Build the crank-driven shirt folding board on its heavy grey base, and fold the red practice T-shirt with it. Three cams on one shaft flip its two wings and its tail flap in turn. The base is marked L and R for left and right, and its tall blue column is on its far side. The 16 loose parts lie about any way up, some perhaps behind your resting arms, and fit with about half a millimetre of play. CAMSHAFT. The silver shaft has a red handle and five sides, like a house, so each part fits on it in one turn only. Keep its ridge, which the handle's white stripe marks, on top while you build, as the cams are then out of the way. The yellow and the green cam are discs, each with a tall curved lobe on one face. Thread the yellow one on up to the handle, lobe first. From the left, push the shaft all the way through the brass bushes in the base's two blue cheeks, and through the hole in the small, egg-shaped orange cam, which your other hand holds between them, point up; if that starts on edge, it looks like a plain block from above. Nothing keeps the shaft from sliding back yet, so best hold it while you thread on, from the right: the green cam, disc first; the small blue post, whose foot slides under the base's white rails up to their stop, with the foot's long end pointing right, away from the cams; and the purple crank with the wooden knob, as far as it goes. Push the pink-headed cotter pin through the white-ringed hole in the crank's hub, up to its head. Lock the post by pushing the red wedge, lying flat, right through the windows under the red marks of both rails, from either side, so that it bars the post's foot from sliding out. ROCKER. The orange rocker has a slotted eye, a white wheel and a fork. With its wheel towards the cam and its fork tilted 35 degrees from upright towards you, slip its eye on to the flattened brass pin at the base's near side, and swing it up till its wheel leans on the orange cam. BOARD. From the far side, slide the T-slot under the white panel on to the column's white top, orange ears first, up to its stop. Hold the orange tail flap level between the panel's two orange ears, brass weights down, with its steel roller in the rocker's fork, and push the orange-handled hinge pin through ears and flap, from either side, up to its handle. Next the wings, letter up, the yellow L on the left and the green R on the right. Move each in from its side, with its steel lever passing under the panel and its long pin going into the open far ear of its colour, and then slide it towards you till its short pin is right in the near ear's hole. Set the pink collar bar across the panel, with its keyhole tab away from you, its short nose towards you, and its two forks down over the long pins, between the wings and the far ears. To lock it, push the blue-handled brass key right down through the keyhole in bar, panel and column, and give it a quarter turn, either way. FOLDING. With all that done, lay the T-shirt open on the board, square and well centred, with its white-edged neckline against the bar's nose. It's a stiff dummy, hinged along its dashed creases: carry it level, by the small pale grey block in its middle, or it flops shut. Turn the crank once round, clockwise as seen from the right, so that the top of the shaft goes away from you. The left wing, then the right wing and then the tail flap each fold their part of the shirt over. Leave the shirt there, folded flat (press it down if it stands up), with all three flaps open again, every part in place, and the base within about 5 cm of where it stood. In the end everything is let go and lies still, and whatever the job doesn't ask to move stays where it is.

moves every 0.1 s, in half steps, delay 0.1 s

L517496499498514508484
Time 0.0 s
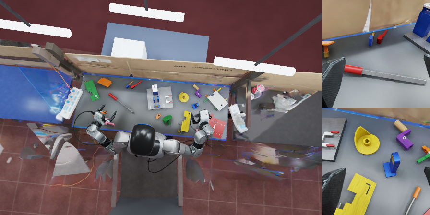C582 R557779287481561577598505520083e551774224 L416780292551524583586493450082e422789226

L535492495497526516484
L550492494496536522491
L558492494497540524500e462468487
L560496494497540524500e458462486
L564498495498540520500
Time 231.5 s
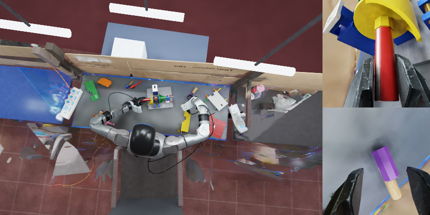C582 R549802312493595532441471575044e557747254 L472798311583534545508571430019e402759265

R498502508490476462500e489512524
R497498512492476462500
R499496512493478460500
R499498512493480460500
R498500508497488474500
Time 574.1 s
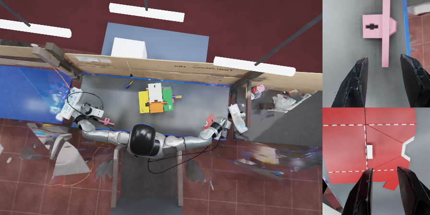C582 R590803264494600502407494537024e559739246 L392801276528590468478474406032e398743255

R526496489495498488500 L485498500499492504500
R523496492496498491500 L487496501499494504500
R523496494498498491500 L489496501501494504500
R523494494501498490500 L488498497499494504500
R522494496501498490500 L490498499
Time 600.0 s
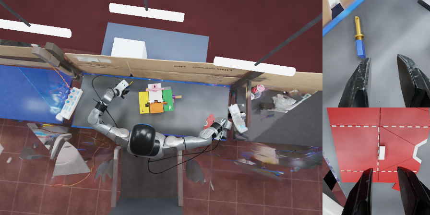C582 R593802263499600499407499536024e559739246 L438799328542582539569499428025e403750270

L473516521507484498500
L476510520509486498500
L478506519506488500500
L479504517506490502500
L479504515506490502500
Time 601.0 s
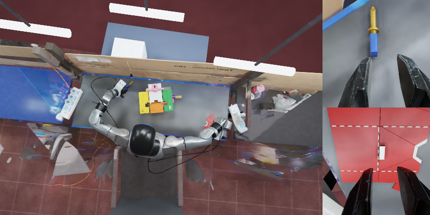C582 R593802263499600499407499536024e559739246 L435805331542579545576497435025e403754269

L485494510505494504500
L485494508503494505500
L485494508503494505500
L483494508503494505500
L483494508505496504500
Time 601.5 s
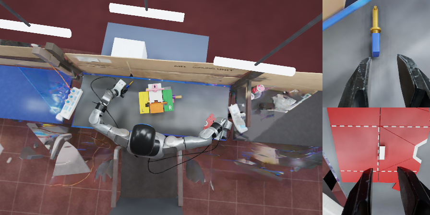C582 R593802263499600499407499536024e559739246 L435805331541579545577497436025e403754269

L485494508505496504500
L483492508505496504500
L483492508503494505500
L483494508503494505500
L483494508503494505500
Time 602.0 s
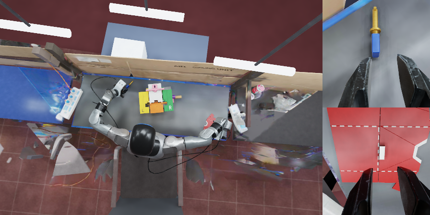C582 R593802263499600499407499536024e559739246 L435805331542579545577497436025e403754269

L485494508505496504500
L485494508505496504500
L485492510505496506500
L483494508505494506500
L481494507503494505500
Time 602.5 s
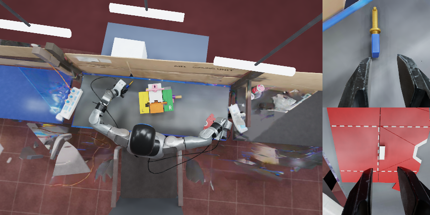C582 R593802263499600499407499536024e559739246 L435805331542579546577497436025e403754269

L483494508503496505500
L483494508503496505500
L483494508505494506500
L483496508505494506500
L483496508505494506500
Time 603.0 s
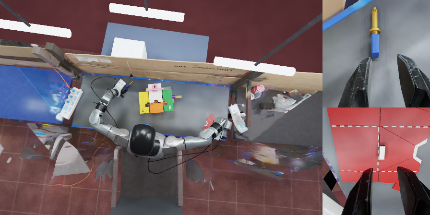C582 R593802263499600499407499536024e559739246 L435805331541579546577497436025e403754269

L483494508503496503500
L486494506503496503500
L483494508503496505500
L483494508505496506500
L483494508505494506500
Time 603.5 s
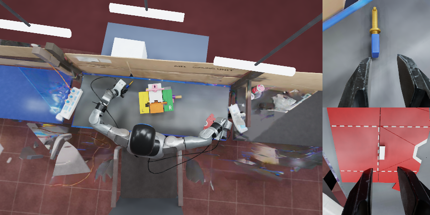C582 R593802263499600499407499536024e559739246 L435805331542579546577496436025e403754269

L483496508505496506500
L481494507505494506500
L483494508503496505500
L484494506503496505500
L476494510504494507500
L469496514505490510500
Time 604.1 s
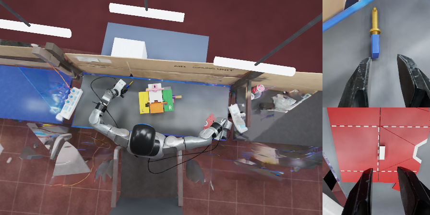C582 R593802263499600499407499536024e559739246 L435805331542578546576496436025e403754269

L471498515506490508500
L475498514506492508500
L482500512505494506500
L485500510505496506500
L482500512504496507500
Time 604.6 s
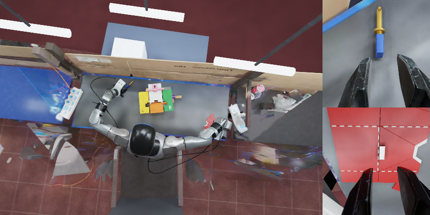C582 R593802263499600499407499536024e559739246 L434806332541578547578497437025e404755270

L482502512504496507500
L485504510504496507500
L487504511503496505500
L488502511503496505500
L488504511503496505500
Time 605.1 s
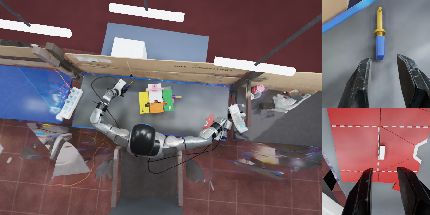C582 R593802263499600499407499536024e559739246 L435807333541579547578497437025e404756270

L488502511505496506500
L487504511505496506500
L488502511505496506500
L487502509503496505500
L485502508503496505500
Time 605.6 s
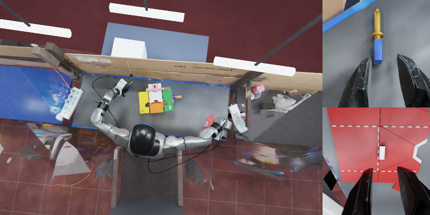C582 R593802263499600499407499536024e559739246 L436809333542578546577496437025e405757271

L485500508503496505500
L487498509503498505500
L487496509505498506500
L485496508505498506500
L485496508505496506500
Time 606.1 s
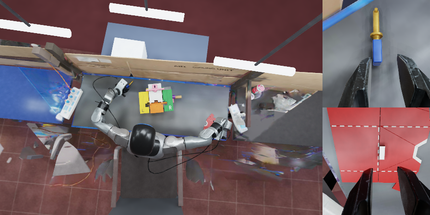C582 R593802263499600499407499536024e559739246 L437809334542578546577496436025e405757272

L484496506505496506500
L484496506502496507500
L484496506503496505500
L483496508503496505500
L483496508505496506500
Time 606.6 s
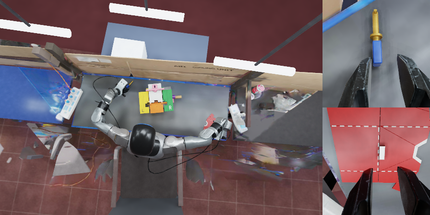C582 R593802263499600499407499536024e559739246 L437809334542578546577496436025e405757272

L483498508505496506500
L483496508504496507500
L484496506502496507500
L482498505502496507500
L484496506505496506500
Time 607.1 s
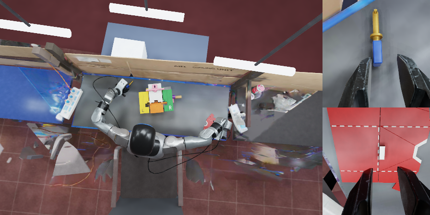C582 R593802263499600499407499536024e559739246 L437809334542579545577496436025e405757272

L483496508505496506500
L483496508505496506500
L483496508505496506500
L483496508505496506500
L483496508505496506500
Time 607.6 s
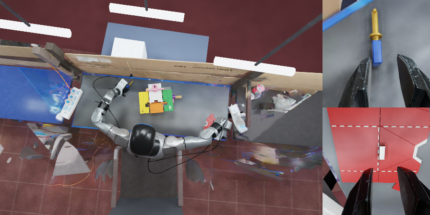C582 R593802263499600499407499536024e559739246 L437809334542578546577496436025e405757272

L481496507503496505500
L481496507503496505500
L481496507504496507500
L483496508504496507500
L483496508504496507500
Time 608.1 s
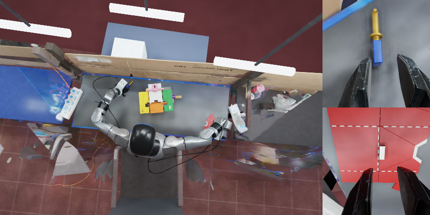C582 R593802263499600499407499536024e559739246 L437809334542578545577496436025e405757272

L483496508505496506500
L483496508505496506500
L483496508505496506500
L484496506503496505500
L479496507504494507500
L474494509505492510500
L477494508504494509500
L473494507504494509500
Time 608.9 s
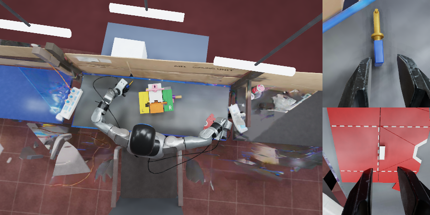C582 R593802263499600499407499536024e559739246 L436809334541579546577497437025e405757272

L472492511506492508500
L474492509506494508500
L479492508506494508500
L481492509505496506500
L481492507505496506500
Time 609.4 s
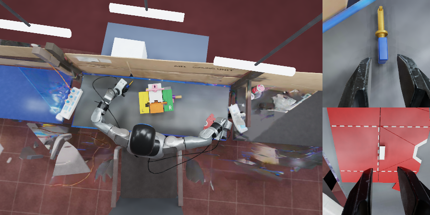C582 R593802263499600499407499536024e559739246 L435809334539579547578499437025e405757272

L479492508505494506500
L481492509505494506500
L483494508505496506500
L481494507505496506500
L481494507505496506500
L481494507505496506500
L481494507505496506500
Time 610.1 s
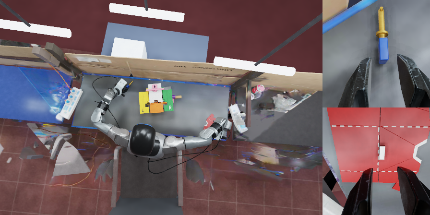C582 R593802263499600499407499536024e559739246 L435809334539579547578499437025e405757272

L481494507505494506500
L481494507505494506500
L481494507503496505500
L481494507503496505500
L481494507502496507500
L481494507504496507500
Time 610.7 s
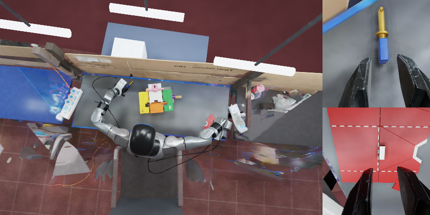C582 R593802263499600499407499536024e559739246 L435809334540579547578498437025e405757272

L481494507504496507500
L483496508505496506500
L481496507505496506500
L481496507505496506500
L481496507504496507500
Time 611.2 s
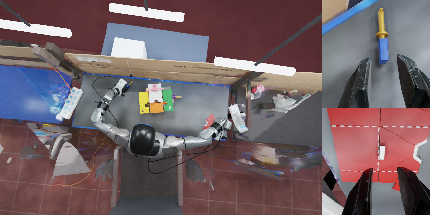C582 R593802263499600499407499536024e559739246 L435809334540579547578498437025e405757272

L481496507504494507500
L482496505504494507500
L484494506503496505500
L484494506503496505500
L479494507503496505500
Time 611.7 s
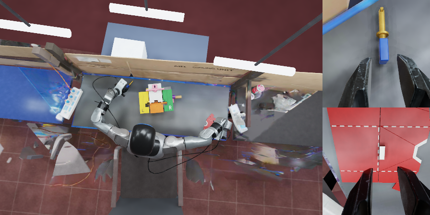C582 R593802263499600499407499536024e559739246 L435809334539579547578499437025e405757272

L481494507505496506500
L481494507505494506500
L483502514505494506500
L486508519505496506500
L488510521505496506500
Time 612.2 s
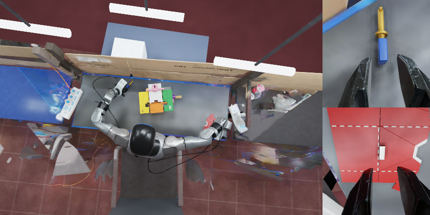C582 R593802263499600499407499536024e559739246 L436810335540579547578498438025e406758272

L482506518505496506500
L483502514505494506500
L483502514505496506500
L488504513505496506500
L485504515504496507500
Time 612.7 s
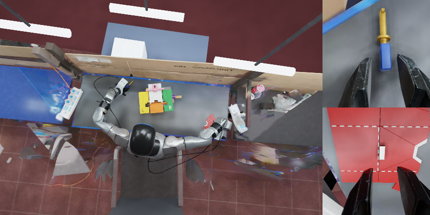C582 R593802263499600499407499536024e559739246 L436812336540579547578498438025e407760273

L486502513504496507500
L485502515504496507500
L485504515505496506500
L486500513505496506475
L483496510505496506475
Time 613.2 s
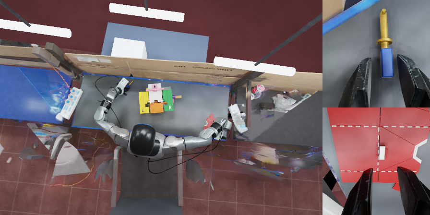C582 R593802263499600499407499536024e559739246 L437814338540579548578498438013e408761274

L481496507504496507487
L483496508504496507490
L483496508504496507490
L483496508505496506490
L483496508505496506490
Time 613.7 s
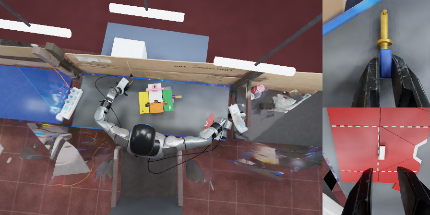C582 R593802263499600499407499536024e559739246 L437814338539579548578498438010e408761275

L483494508505496506490
L484496506505496506490
L484496506505496506490
L484494506503496505490
L482496505503496505490
L482496505502496507490
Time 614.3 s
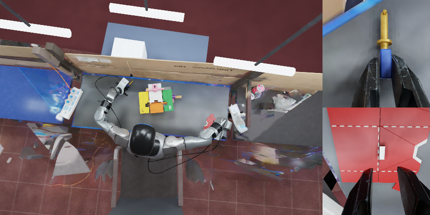C582 R593802263499600499407499536024e559739246 L437814338539578548578499438010e408761275

L481494507502496507490
L481496507503496505490
L483496508503496505490
L483496508505496506490
L484496506505496506490
L484494506505496506490
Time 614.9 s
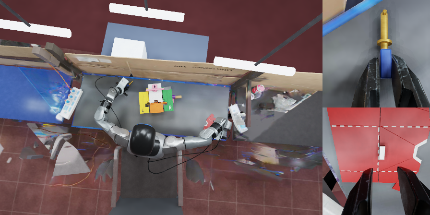C582 R593802263499600499407499536024e559739246 L437814338539578548578499438010e408761275

L484496506503496505490
L481496507503496505490
L481496507504496507490
L481494507504496507490
L481494507504496507490
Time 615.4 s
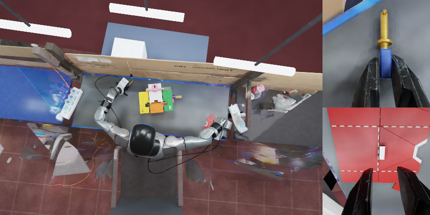C582 R593802263499600499407499536024e559739246 L437814338539578548578499438010e408761275

L484496506503496505490
L481494507503496505490
L481494507505496506490
L481496507504496507490
L481496507504496507490
L481496507502496507490
L483494508503496505490
L481472507505496506490
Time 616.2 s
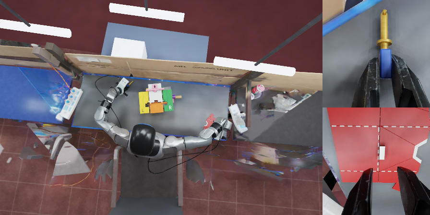C582 R593802263499600499407499536024e559739246 L437814338539579548578499438010e408760274

L481450507505496506490
L477428508511510513490
L472420511515522521490
L472424511517532528490
L473428507516534530490
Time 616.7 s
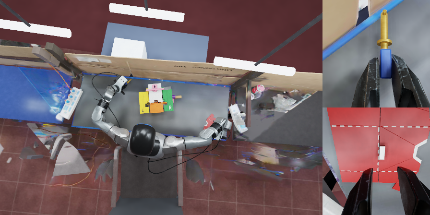C582 R593802263499600499407499536024e559739246 L435801339539579548570508429010e406754274

L486432504517536528490
L491430504518536526490
L501436502518538526490
L505436504518538526490
L512440503518536526490
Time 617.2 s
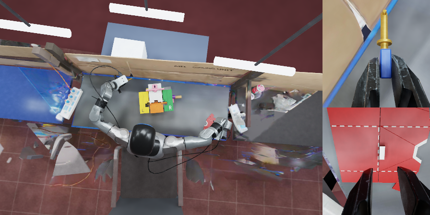C582 R593802263499600499407499536024e559739246 L438786338542580542542524412010e406747275

L513442504518534526490
L518446503518534526490
L522450502518536526490
L525454501518536526490
L527456501517534528490
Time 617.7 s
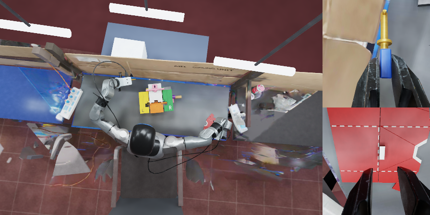C582 R593802263499600499407499536024e559739246 L445775337541583537508537408010e409743277

L529458502519532528490
L531460501519532528490
L529464502518530530490
L530466503518530530490
L532470503520530531490
